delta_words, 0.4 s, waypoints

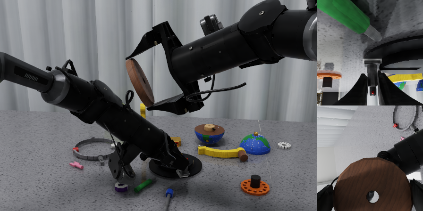R -21 164 620, -75 43 51, 41 90 -15, 85. L 45 360 702, 72 66 23, -31 0 95, 11. Camera 391, 0 32 95, 100 0 0

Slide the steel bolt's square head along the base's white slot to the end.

R right 0 close 40 L left 2 ccw 1 close 11
